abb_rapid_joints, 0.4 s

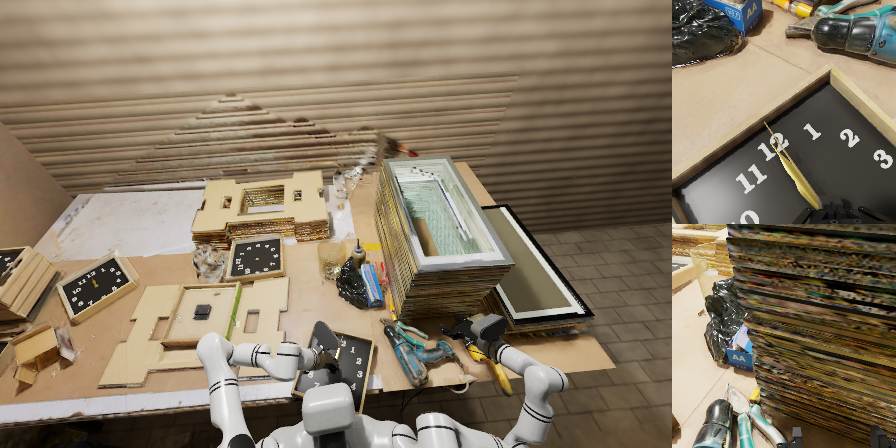R joints -11 74 -35 -99 -84 -94 148, 325 -421 174, 73 30 -62, 38 -92 0, 62. L joints -74 -82 120 123 106 86 -226, 269 -10 73, 23 -36 -90, -83 -55 0, 5. Camera -68 -17 1131, 69 -4 -72, -8 -100 -3
T_ROB_R: MoveAbsJ [-11.2,74.0,-34.9,-98.8,-83.6,-93.8,147.9], vmax, fine, tool0;
T_ROB_R: g_MoveTo 62.0;
T_ROB_L: MoveAbsJ [-73.8,-81.9,120.1,123.0,105.8,86.4,-226.1], vmax, fine, tool0;
T_ROB_L: g_MoveTo 5.0;

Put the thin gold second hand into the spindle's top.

T_ROB_L: MoveAbsJ [-73.4,-82.1,120.2,123.5,105.6,86.4,-225.7], vmax, fine, tool0;
T_ROB_L: g_MoveTo 0.4;
